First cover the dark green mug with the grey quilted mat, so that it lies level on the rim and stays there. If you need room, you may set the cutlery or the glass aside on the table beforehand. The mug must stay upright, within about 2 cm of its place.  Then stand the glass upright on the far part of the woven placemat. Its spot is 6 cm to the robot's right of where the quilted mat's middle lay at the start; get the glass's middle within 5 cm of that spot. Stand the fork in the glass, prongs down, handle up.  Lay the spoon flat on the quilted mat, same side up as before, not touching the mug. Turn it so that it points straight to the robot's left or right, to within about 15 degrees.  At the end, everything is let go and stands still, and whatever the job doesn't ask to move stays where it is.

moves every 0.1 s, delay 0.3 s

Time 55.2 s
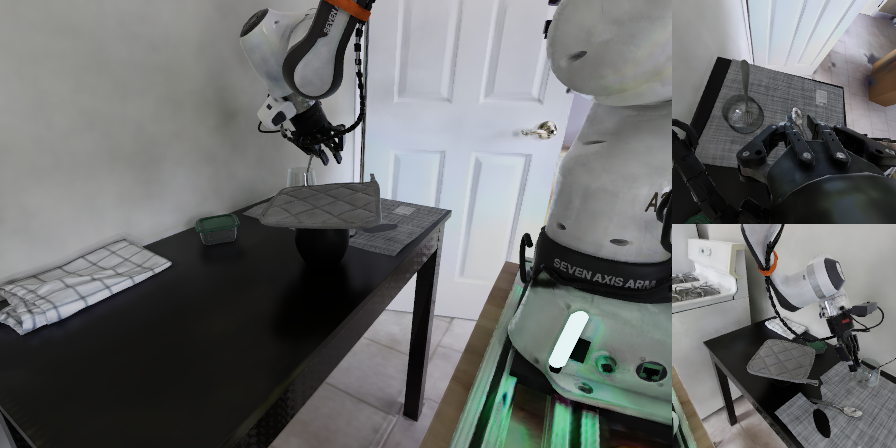C522 R502549468536582544590482461029e547424375

R513542488476485517500
R507536492481488515500
R502531494484489513500
R497522498489492510500
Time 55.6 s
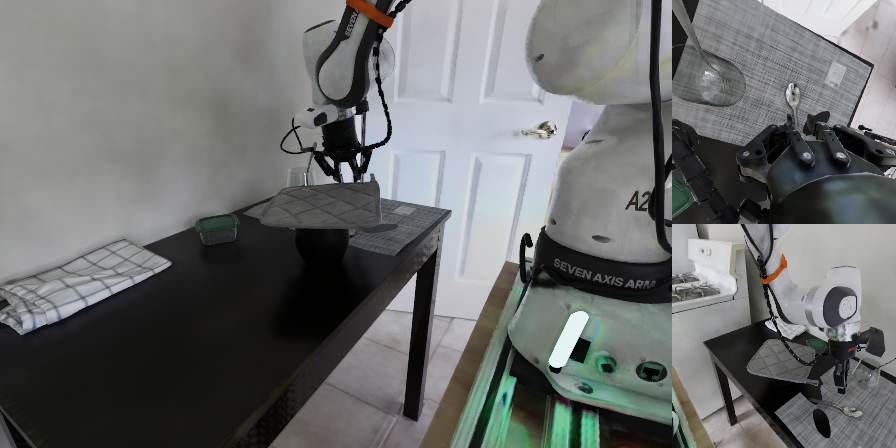C522 R512563462516597517597488480029e555424380

R493516500493494508500
R490510502496496506500
R489506504497497505500
R490504504498498504500
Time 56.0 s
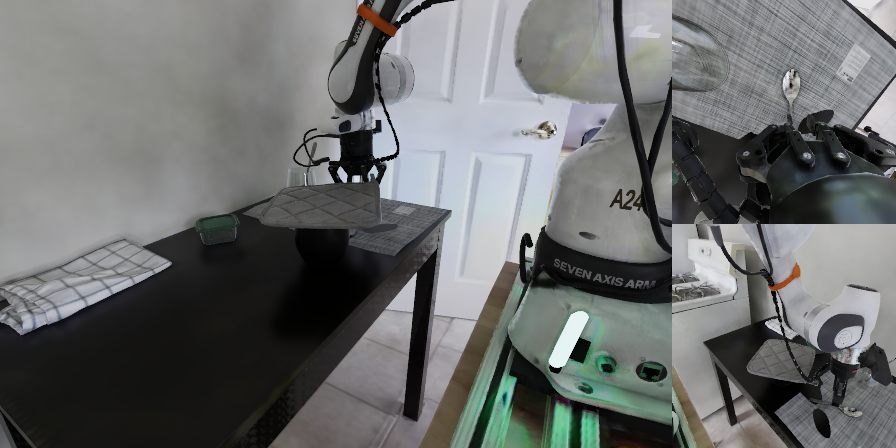C522 R516571459505600503599495490029e561426385

R491504505498499504500
R492504506498499503500
R492504506498499503500
R493504506499499503500
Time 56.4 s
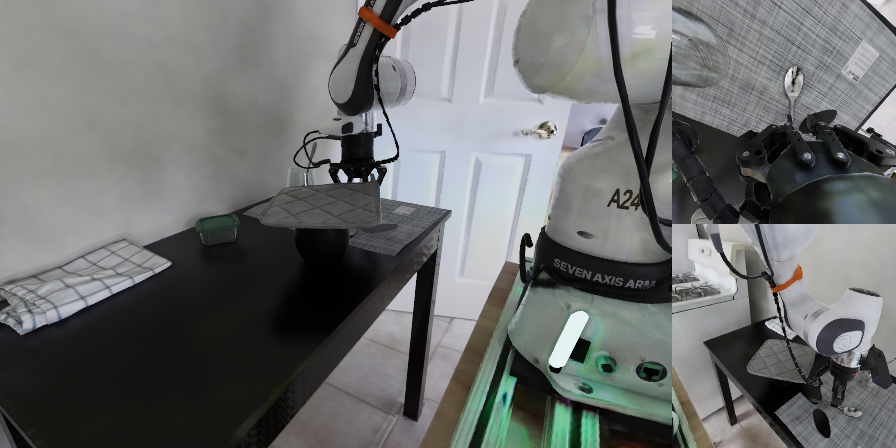C522 R516572458503600502600497491029e561427387

R495503505
R497503504
R498501502
hold
